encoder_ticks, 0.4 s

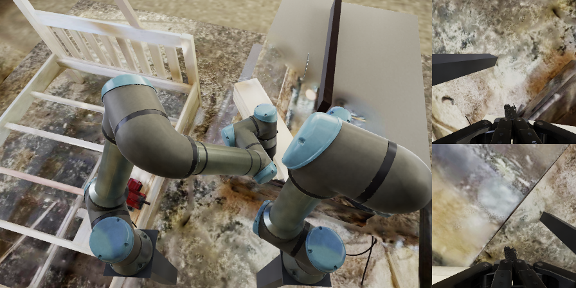R joints 60 -87 137 -136 -83 -141, 385 -334 18, -1 15 -99, -93 -36 -5, 0. L joints 28 -62 105 -137 -105 6, 336 -193 23, -19 -16 -97, 91 35 -24, 0. Camera -153 -3 987, 53 2 -85, 4 -100 0
2731,1056,3611,502,1107,445,0,2364,1339,3246,491,853,2120,0

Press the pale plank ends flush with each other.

2740,1052,3610,508,1103,454,0,2364,1340,3246,491,853,2120,0
